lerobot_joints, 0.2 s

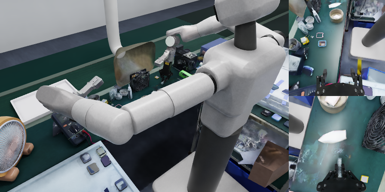R joints 91 20 -125 -60 44 5 56, 488 -108 46, -8 29 -95, 96 28 0, 10. L joints -110 87 126 -75 -42 -11 -80, 356 430 151, 11 -61 -79, -99 -16 -1, 70. Camera -321 717 847, 60 -49 -63, -63 -77 0
{"right_j1.pos": 90.6, "right_j2.pos": 19.9, "right_j3.pos": -124.7, "right_j4.pos": -60.1, "right_j5.pos": 43.8, "right_j6.pos": 5.0, "right_j7.pos": 55.7, "right_grip.pos": 15, "left_j1.pos": -110.2, "left_j2.pos": 87.3, "left_j3.pos": 125.7, "left_j4.pos": -75.2, "left_j5.pos": -41.5, "left_j6.pos": -10.7, "left_j7.pos": -79.6, "left_grip.pos": 99}

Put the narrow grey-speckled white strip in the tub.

{"right_j1.pos": 91.0, "right_j2.pos": 17.5, "right_j3.pos": -120.0, "right_j4.pos": -67.3, "right_j5.pos": 45.5, "right_j6.pos": 16.5, "right_j7.pos": 51.9, "right_grip.pos": 0, "left_j1.pos": -110.2, "left_j2.pos": 87.3, "left_j3.pos": 125.7, "left_j4.pos": -75.2, "left_j5.pos": -41.5, "left_j6.pos": -10.7, "left_j7.pos": -79.6, "left_grip.pos": 100}
